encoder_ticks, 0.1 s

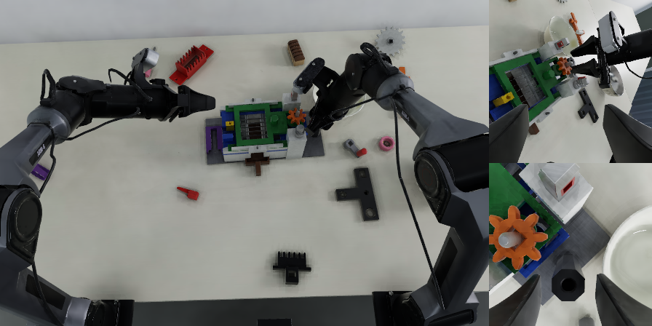R joints 15 116 -82 12 49 -41, 414 -164 90, 18 19 -97, 75 -66 1, 43. L joints -3 101 -65 -75 60 56, 374 89 217, 24 -85 -48, -42 -53 74, 60. Camera -17 -1 830, 40 1 -92, -2 -100 -2
2222,3366,1118,2180,2603,1578,43,2013,3196,1309,1192,2734,2688,60

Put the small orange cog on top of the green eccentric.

2223,3373,1131,2184,2584,1570,42,2013,3196,1309,1192,2734,2688,60
